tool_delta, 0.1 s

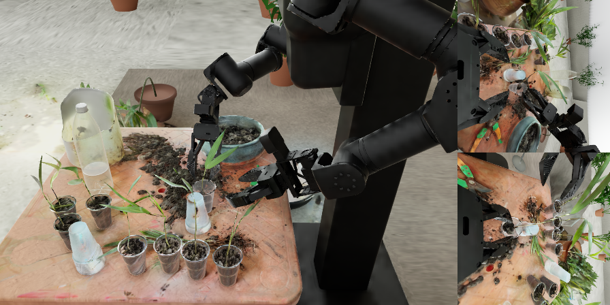R -79 717 925, -11 76 -64, -99 0 17, 40. L 5 658 797, -76 53 38, 45 0 89, 80. Camera 826, 0 56 83, 100 0 0

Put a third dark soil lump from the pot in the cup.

R498500467498498502504 L500500500500500500499
